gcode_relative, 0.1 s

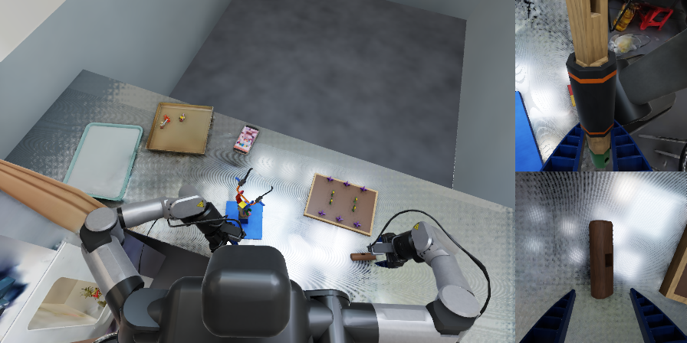R 221 -520 58, -2 26 -96, 100 5 0, 58. L 211 30 115, -49 -49 -72, -86 40 31, 24. Camera 30 -36 1193, 43 -1 -90, 1 -100 2

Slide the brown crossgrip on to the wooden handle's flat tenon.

T1 G91 G1 X-0.9 Y2.5 Z-7.1 A0.0 B0.0 C0.0 S46.2
T2 G91 G1 X0.0 Y0.0 Z0.0 A0.0 B0.0 C0.0 S0.0
